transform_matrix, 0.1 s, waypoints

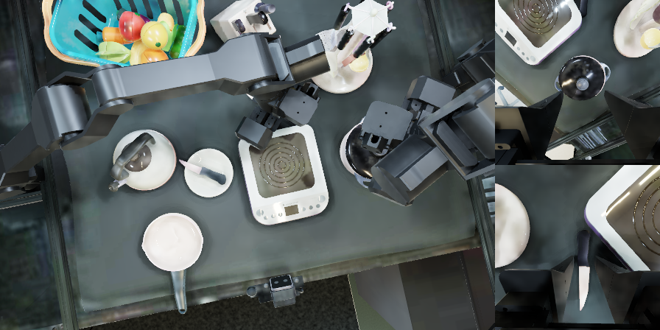R -14 73 15, 16 23 -96, 73 -68 -5, 31. L 110 226 136, -3 0 -100, -80 59 2, 65. Camera 125 -28 702, -7 2 -100, 22 97 0
right matrix: 0.667 0.728 0.156 -0.014 0.691 -0.684 0.235 0.073 0.278 -0.049 -0.959 0.015; gripper: 0.031
left matrix: -0.593 -0.805 -0.026 0.110 -0.805 0.593 0.001 0.226 0.015 0.022 -1.000 0.136; gripper: 0.065

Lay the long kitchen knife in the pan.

right matrix: 0.664 0.731 0.156 -0.012 0.694 -0.681 0.233 0.072 0.277 -0.046 -0.960 0.013; gripper: 0.000
left matrix: -0.596 -0.803 -0.024 0.110 -0.803 0.596 -0.005 0.226 0.018 0.016 -1.000 0.135
